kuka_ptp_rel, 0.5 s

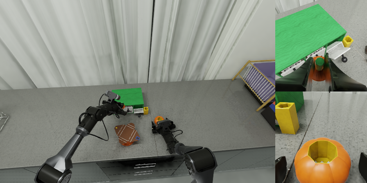R joints 11 98 -30 2 -46 2, 407 -207 23, 93 17 -32, 18 -98 0, 94. L joints -28 97 -92 -12 38 9, 434 38 198, 65 -47 -60, -58 -82 1, 11. Camera -50 -27 854, 66 -4 -75, -7 -100 0

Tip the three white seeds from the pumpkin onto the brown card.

R: PTP_REL {A1 -0.09, A2 0.36, A3 0.13, A4 -0.12, A5 -0.83, A6 -0.13}
R: GRIP(56.0)
L: PTP_REL {A1 1.15, A2 -2.15, A3 1.95, A4 -0.77, A5 0.24, A6 1.00}
L: GRIP(0.0)
